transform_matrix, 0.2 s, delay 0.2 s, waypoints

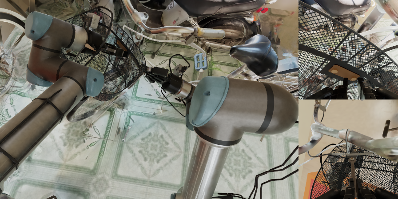R 541 -41 628, 23 84 50, 30 42 -86, 8. L 577 34 677, 24 -68 -69, -65 -64 41, 22. Camera 57 -24 1304, 45 -4 -89, -6 -100 2
right matrix: 0.925 0.298 0.235 0.541 -0.348 0.423 0.837 -0.041 0.150 -0.856 0.495 0.628; gripper: 0.008
left matrix: 0.719 -0.654 0.236 0.577 -0.356 -0.639 -0.682 0.034 0.597 0.406 -0.692 0.677; gripper: 0.022

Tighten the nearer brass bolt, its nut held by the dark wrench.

right matrix: 0.927 0.298 0.230 0.541 -0.343 0.418 0.841 -0.041 0.154 -0.858 0.490 0.628; gripper: 0.000
left matrix: 0.627 -0.711 0.318 0.576 -0.442 -0.662 -0.605 0.034 0.641 0.239 -0.729 0.677; gripper: 0.000
